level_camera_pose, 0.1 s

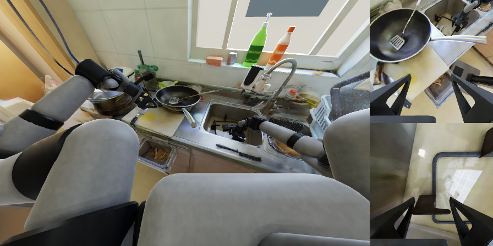R 334 605 437, -16 99 0, 7 1 100, 77. L -166 297 443, 56 77 31, 48 0 -88, 89. Base. Camera 501, 0 72 70, 100 0 0
R583651359484599500507501600077 L458574361556577531548500412089 B500500500

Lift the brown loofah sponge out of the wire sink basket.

R583651360484599500507501600080 L458574361556577531548501412089
